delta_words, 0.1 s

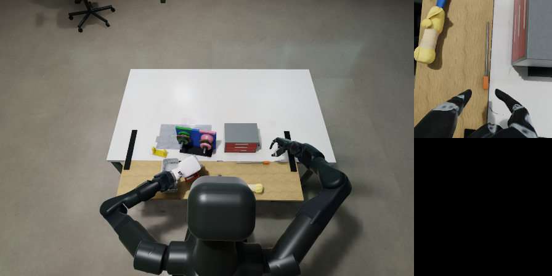R 323 1123 622, -38 92 -9, -4 8 100, 33, tips 8 89 174, 9 141 189, -5 90 119, -23 94 124, -42 95 121. L -73 1128 541, 6 81 58, 92 -28 29, 16, tips -14 113 164, -14 157 172, 1 110 113, 22 112 112, 38 116 113. Camera 1257, -1 85 53, 100 1 0

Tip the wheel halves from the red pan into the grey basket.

R tipaway 0 close 3t500499500i500500500l500500500 L right 25 down 19 near 3 tipnear 1 cw 3 tipleft 5 close 16t500500500i500501500l500500500
